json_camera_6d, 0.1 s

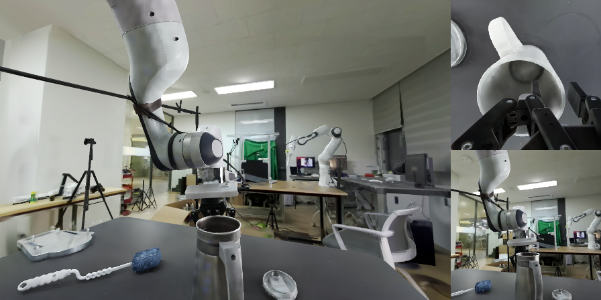R -32 273 478, 6 99 -9, -100 6 4, 37. Camera 344, 1 -100 8
{"arm": {"position": [-0.032, 0.273, 0.478], "rotation": [-0.041, -0.083, -0.996, -0.997, 0.063, 0.036], "gripper": 0.037}}

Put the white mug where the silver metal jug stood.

{"arm": {"position": [-0.032, 0.270, 0.477], "rotation": [-0.040, -0.083, -0.996, -0.997, 0.064, 0.035], "gripper": 0.000}}
